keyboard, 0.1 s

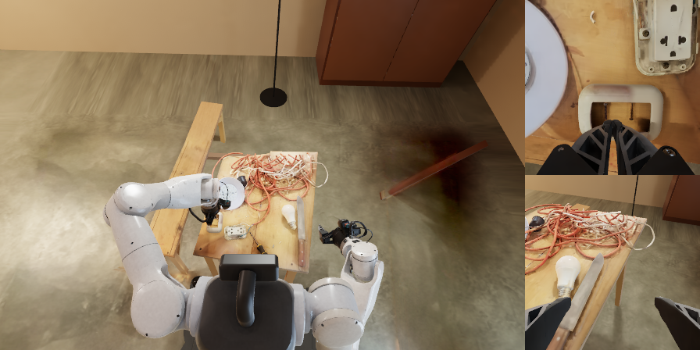R 283 1056 462, -21 60 77, 96 -1 27, 82. L -192 1177 552, 1 100 1, 0 1 -100, 1. Camera 1222, 2 84 55, 100 -2 0

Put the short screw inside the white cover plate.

L> d1 r1 x1
